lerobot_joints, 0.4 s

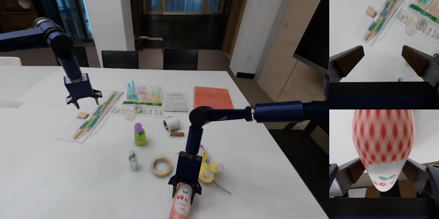R joints -11 73 -67 116 73 74, 293 -77 51, -41 15 -90, -35 -94 0, 60. L joints -12 43 -73 92 -80 114, 619 337 265, 35 15 -92, 38 -92 0, 75. Torso joints 35. Base. Camera 19 1 688, 80 -2 -60, -3 -100 0
{"right_j1.pos": -10.6, "right_j2.pos": 73.3, "right_j3.pos": -66.9, "right_j4.pos": 116.5, "right_j5.pos": 72.7, "right_j6.pos": 74.3, "right_grip.pos": 80, "left_j1.pos": -11.6, "left_j2.pos": 42.8, "left_j3.pos": -72.5, "left_j4.pos": 92.4, "left_j5.pos": -79.6, "left_j6.pos": 114.4, "left_grip.pos": 100, "t1.pos": 35.2, "forward.pos": 0.0, "left.pos": 0.0, "turn_left.pos": 0.0}

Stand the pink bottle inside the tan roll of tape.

{"right_j1.pos": -10.2, "right_j2.pos": 72.9, "right_j3.pos": -68.1, "right_j4.pos": 115.8, "right_j5.pos": 72.7, "right_j6.pos": 74.9, "right_grip.pos": 27, "left_j1.pos": -11.6, "left_j2.pos": 42.8, "left_j3.pos": -72.5, "left_j4.pos": 92.4, "left_j5.pos": -79.6, "left_j6.pos": 114.4, "left_grip.pos": 100, "t1.pos": 35.2, "forward.pos": 0.0, "left.pos": 0.0, "turn_left.pos": 0.0}
